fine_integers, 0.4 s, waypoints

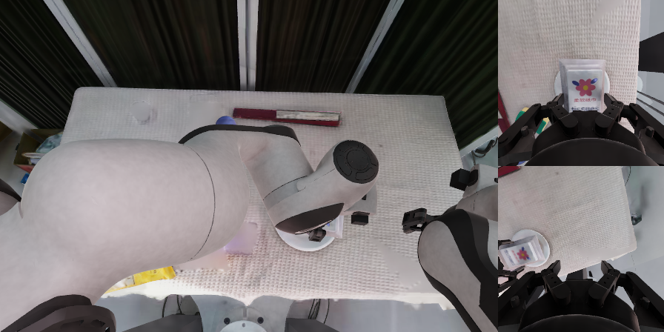R 299 -391 191, 0 0 -100, -35 -94 0, 85. L 364 -177 93, 0 0 -100, -99 11 0, 85. Camera 193 -32 831, 36 2 -93, 3 -100 -1
29877,-39115,19060,30918,-5527,-51,8486,36371,-17675,9334,20913,-23428,-59,8472

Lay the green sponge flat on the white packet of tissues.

29886,-39106,19061,30907,-5524,-62,8478,36766,-17499,12123,21181,-23184,-62,8465
